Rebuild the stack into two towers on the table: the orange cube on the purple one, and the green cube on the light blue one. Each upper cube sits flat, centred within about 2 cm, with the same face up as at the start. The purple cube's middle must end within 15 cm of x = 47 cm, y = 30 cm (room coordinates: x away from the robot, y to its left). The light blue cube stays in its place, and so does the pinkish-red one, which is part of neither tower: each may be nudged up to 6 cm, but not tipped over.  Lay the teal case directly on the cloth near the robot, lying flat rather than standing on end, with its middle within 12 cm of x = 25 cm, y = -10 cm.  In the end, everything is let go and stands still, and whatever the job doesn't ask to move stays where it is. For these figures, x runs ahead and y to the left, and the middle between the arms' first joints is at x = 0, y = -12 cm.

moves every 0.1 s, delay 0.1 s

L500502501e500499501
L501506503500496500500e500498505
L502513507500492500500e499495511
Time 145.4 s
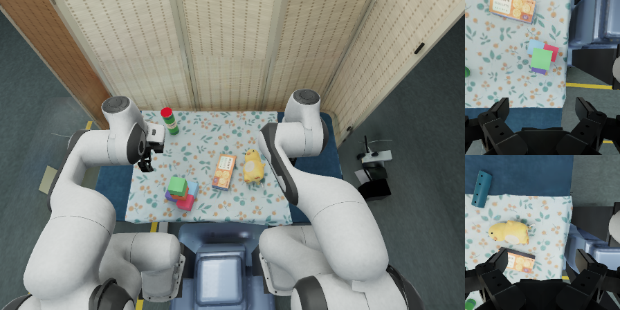C563 R554711359503600499505499400085e557627241 L428712354500600501503501400085e432627235

L503523511500487500500e499491518
L505535514499482500500e498488528
L507546516498478500500e498485537
L509553517498475500500e498483544
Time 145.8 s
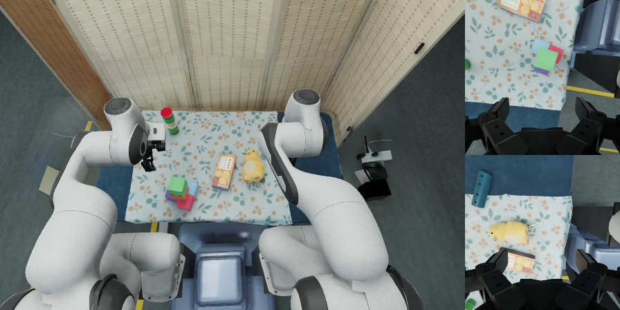C563 R554711359503600499505499400085e557627241 L428716357500600503516503401085e432626238

L511559517498472500500e497483550
L512563515498470500500e498484554
L513565511498468499500e498485557
L513567507497466499500e499488560
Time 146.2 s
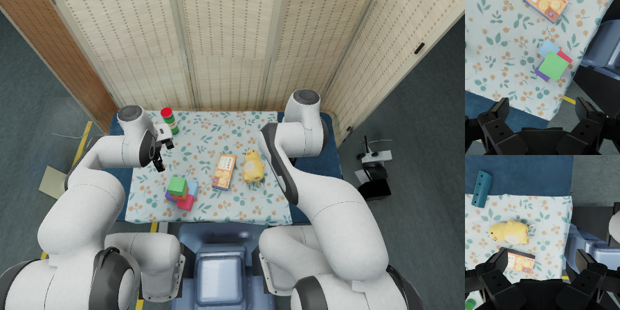C563 R554711359503600499505499400085e557627241 L430731362500600503544503410085e431622250

L512568503498465499500e500491561
L513567500498465500500e501493561
L513565496498466500500e502496561
L512563492498467500500e503499559
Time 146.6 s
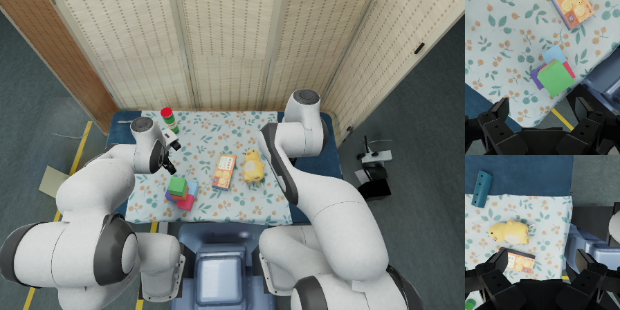C563 R554711359503600499505499400085e557627241 L432749363500600502573501431085e431619265

L511559489498468500500e504502556
L510554487499470500500e504504552
L509548486499473500500e504505548
L508542486499476500500e504506542
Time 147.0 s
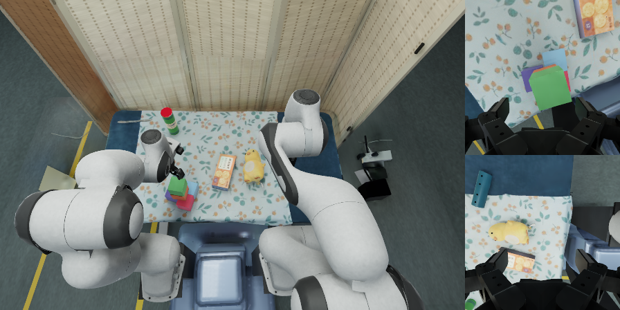C563 R554711359503600499505499400085e557627241 L435765361500600501591501458085e432619280

L507535486499480500500e504506535
L506528488499484500500e503506528
L505520491499489500500e503505520
L504513494500494500500e502503513
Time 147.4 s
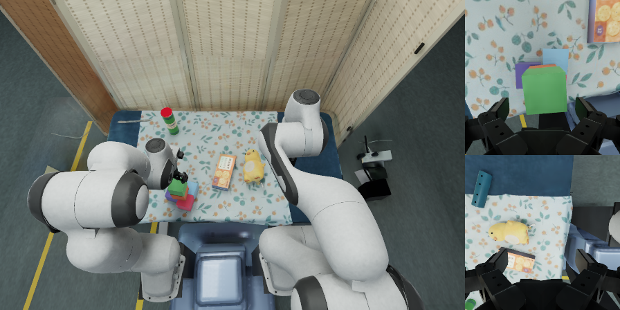C563 R554711359503600499505499400085e557627241 L436774357500600500597500477085e432621289

L504508496500497500500
L504505497
L504505496
L504505496
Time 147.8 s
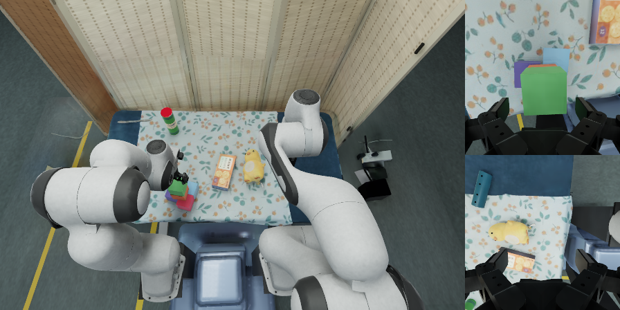C563 R554711359503600499505499400085e557627241 L436775357500600500598500480085e432621291

L503505496
L502504497
L501503499
hold
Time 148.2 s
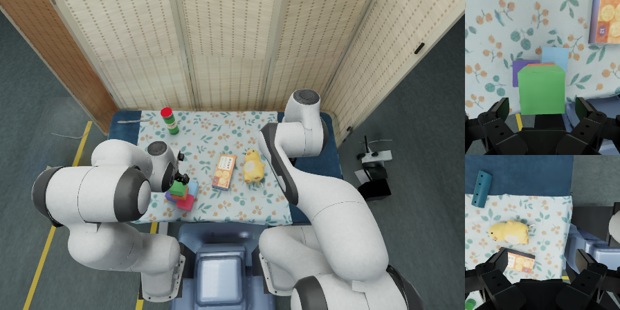C563 R554711359503600499505499400085e557627241 L437776356500600500598500481085e433621291

hold
hold
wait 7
L500504502501498500500
L499509503501496500500
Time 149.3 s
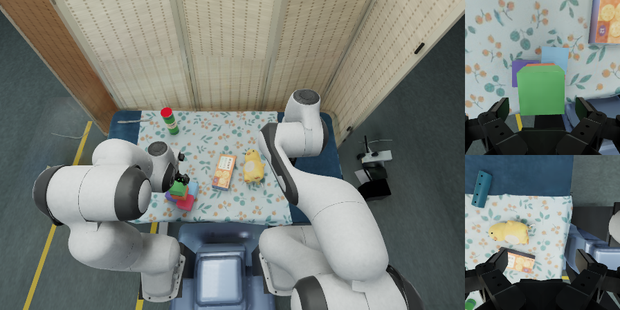C563 R554711359503600499505499400085e557627241 L437776356500600500598500481085e433621292

L499514503501497500500
L499518502
L499520502
L499521503500499500500
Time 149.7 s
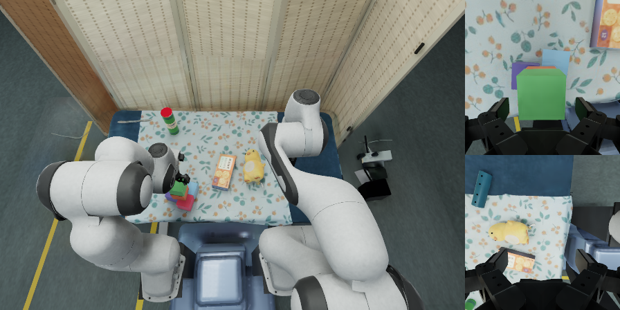C563 R554711359503600499505499400085e557627241 L437779357500600502599500484085e433622296

L499521504
L499521503
L498521502
L498520502
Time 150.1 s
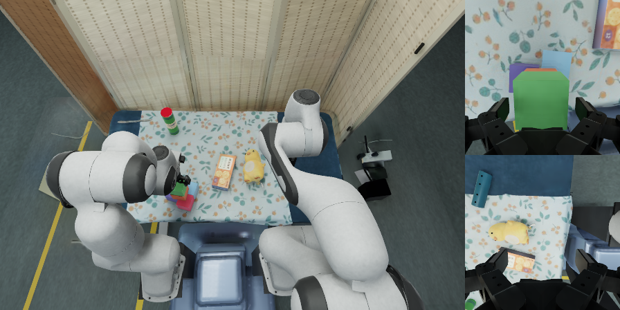C563 R554711359503600499505499400085e557627241 L437784357500600502599500485085e433625303

L498519502
L498518502
L498516502
L498515502
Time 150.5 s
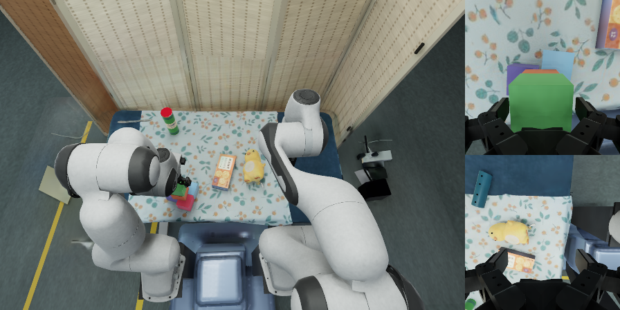C563 R554711359503600499505499400085e557627241 L437789357500600502599500485085e433628309

L498513502
L498511501
L498508501
L499505501
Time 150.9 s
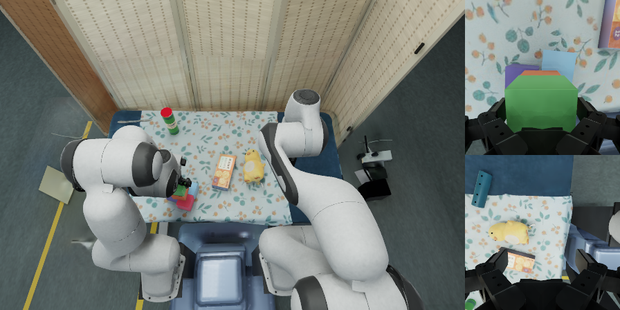C563 R554711359503600499505499400085e557627241 L437792357500600502599500485085e434630313

L499503501500501500460
L498501501500501500460
L498501500500501500460
L498500498499501500460
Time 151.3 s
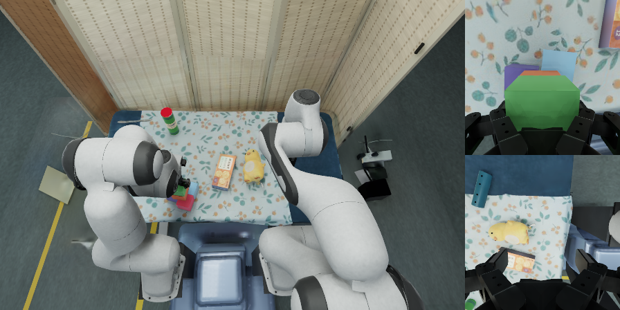C563 R554711359503600499505499400085e557627241 L437793357500600502599500485064e434631314

L498500496499501500460
L498500495498501500460
L497490485494501501460
L496481474489500501490
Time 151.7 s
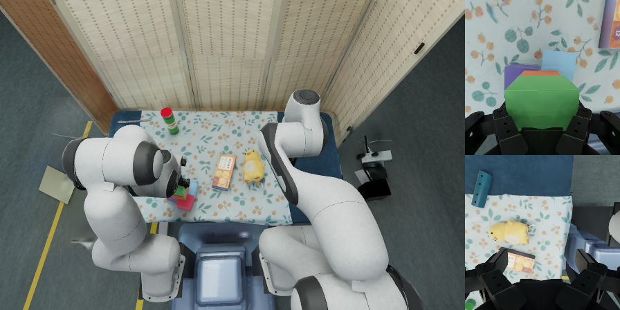C563 R554711359503600499505499400085e557627241 L437793357500600501599500485062e434630313

L495471486490500501490
L495463502494500501490
L495466524500500500490
L494473537
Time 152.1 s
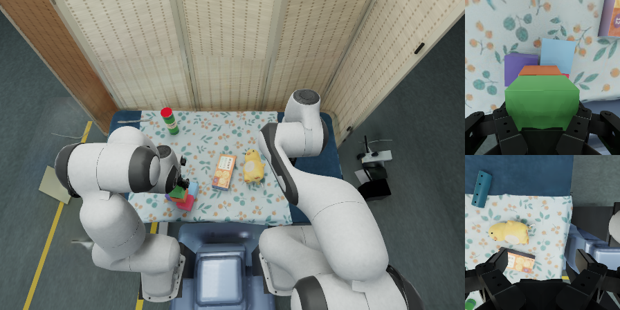C563 R554711359503600499505499400085e557627241 L437788355499600493599499485062e433627308

L493482543502500500490
L492490534
L492501534500501500490
L491512535500502500490
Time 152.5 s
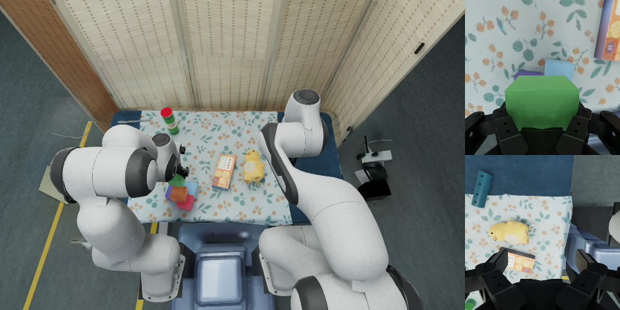C563 R554711359503600499505499400085e557627241 L436782367500600497599500486062e433626306

L490520539
L491520533
L490526534500502500490
L490530534502502500490
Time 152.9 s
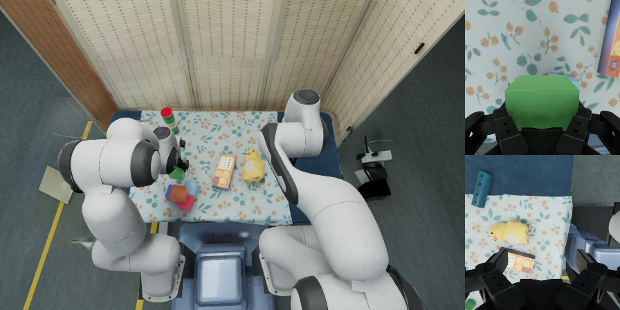C563 R554711359503600499505499400085e557627241 L435786377500600498599500486062e433631314

L490533537504503500490
L491528531503503499490
L491533528503503499490
L491536526502503499490
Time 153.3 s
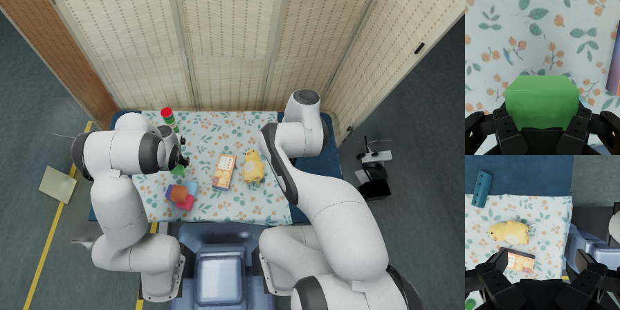C563 R554711359503600499505499400085e557627241 L434794386499600501599501487062e433638324

L493533523502503499490
L495537518
L496539515
L497537511499503499490
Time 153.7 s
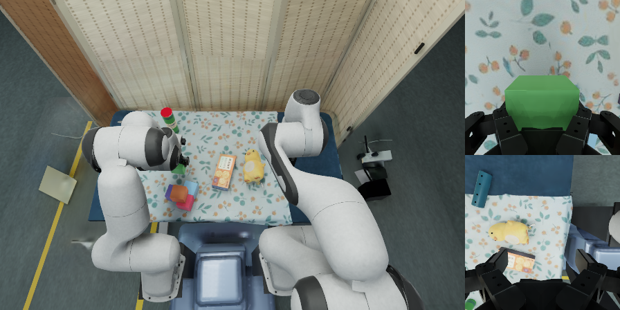C563 R554711359503600499505499400085e557627241 L432804391499600503599501486062e432647333

L497536509
L496530508
L496525507
L496521506
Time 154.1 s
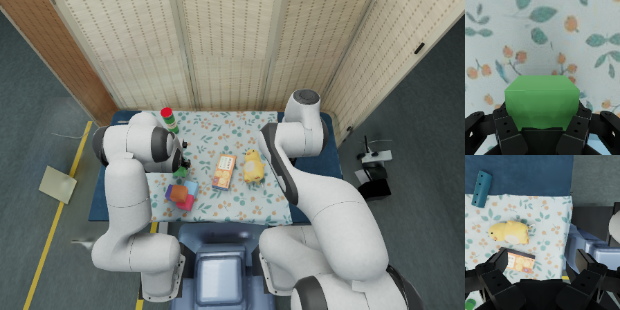C563 R554711359503600499505499400085e557627241 L432815392499600501599501486062e432655340

L497518505500502499490
L497516505
L497514505
L497510506
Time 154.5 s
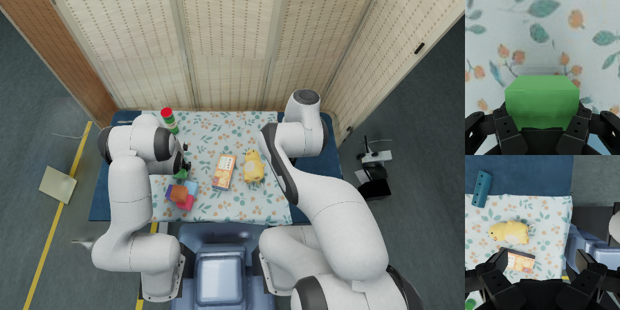C563 R554711359503600499505499400085e557627241 L432822392499600501599501486062e432661343

L497509505
L497507505
L497507505
L497506505
